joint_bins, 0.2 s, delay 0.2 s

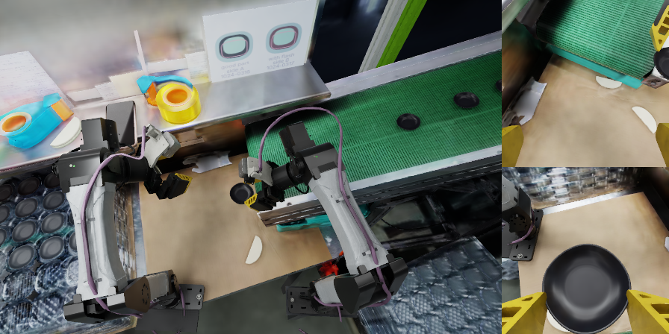R joints 22 84 92 -78 -49 -63, 220 -9 301, -7 78 -62, 100 8 -1, 55. L joints 13 75 100 -89 47 54, 256 167 361, 46 -64 -62, -79 -61 4, 94. Camera -90 -33 927, 52 3 -85, 3 -100 -2

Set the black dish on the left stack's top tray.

128 128 128 128 128 128 130 112 126 108 136 137 142 255
